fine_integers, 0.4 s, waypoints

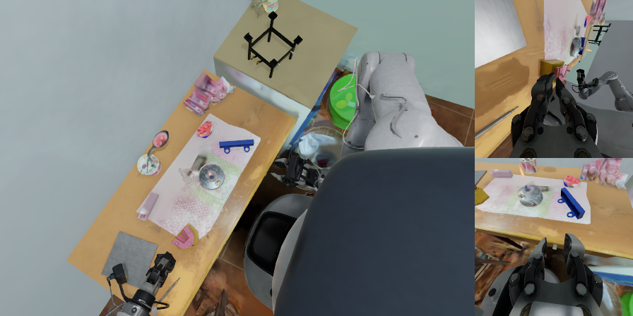R 184 -211 148, 92 10 -39, 11 -99 -1, 32. L 372 184 159, 5 -85 -53, 4 -53 85, 0. Camera 228 -7 972, 10 -22 -97, -90 -43 0
18443,-21079,14850,-25578,-1312,-16970,3221,37224,18442,15947,21302,736,318,0

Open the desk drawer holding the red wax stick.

15906,-20902,5444,-25520,-1449,-17221,3348,37211,18428,15943,21300,733,314,0
